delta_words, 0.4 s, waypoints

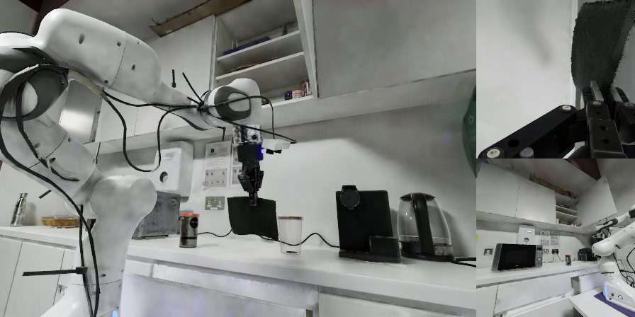R 44 -47 676, 11 96 25, -48 28 -83, 6. Camera 529, -1 -25 97, 100 -3 0

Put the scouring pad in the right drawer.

R right 8 down 113 near 22 tipaway 2 ccw 2 tipright 1 close 6
